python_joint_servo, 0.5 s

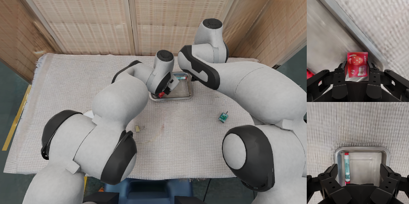R joints -10 41 17 -86 -14 125 49, 714 -207 133, 1 -1 -100, -99 -12 -1, 81. L joints -26 49 1 -86 0 134 56, 642 -41 28, 0 2 -100, -81 59 2, 37. Camera 219 -14 889, 38 1 -92, 5 -100 2
right.servo_j([-0.183, 0.716, 0.303, -1.495, -0.248, 2.180, 0.861])
right.gripper.move(0.081)
left.servo_j([-0.448, 0.852, 0.018, -1.504, 0.008, 2.346, 0.981])
left.gripper.move(0.037)

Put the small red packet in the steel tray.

right.servo_j([-0.183, 0.718, 0.303, -1.493, -0.247, 2.180, 0.861])
left.servo_j([-0.448, 0.880, 0.014, -1.464, -0.010, 2.344, 0.974])
left.gripper.move(0.000)
